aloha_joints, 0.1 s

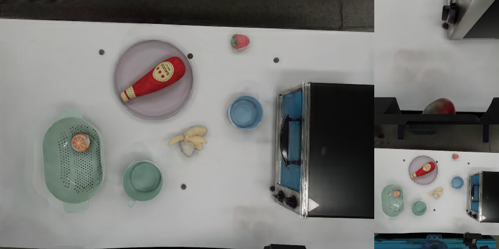R joints -69 91 58 -46 -23 -65, 132 -260 86, 42 -2 -91, -3 -100 1, 41. Camera 516 27 1046, 2 -2 -100, 2 -100 2
[-1.199, 1.587, 1.009, -0.803, -0.395, -1.132, 0.56]

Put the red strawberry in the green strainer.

[-1.195, 1.577, 0.998, -0.800, -0.401, -1.126, 0.00]
